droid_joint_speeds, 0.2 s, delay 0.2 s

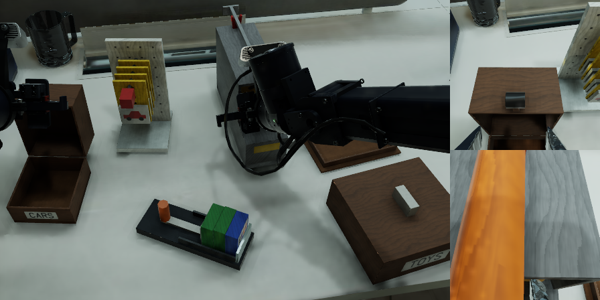R joints 27 117 85 -6 18 14, 519 -84 92, 78 7 -62, 9 -100 0, 25. L joints -4 93 72 -13 6 5, 481 258 183, 80 -15 -58, -18 -98 1, 45. Camera -37 54 602, 67 -10 -73, -14 -99 0

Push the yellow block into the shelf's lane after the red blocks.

[0.06, -0.28, -0.18, -0.27, -0.02, 0.12, 0.73, 0.00, 0.00, 0.00, 0.00, 0.00, 0.00, 0.49]
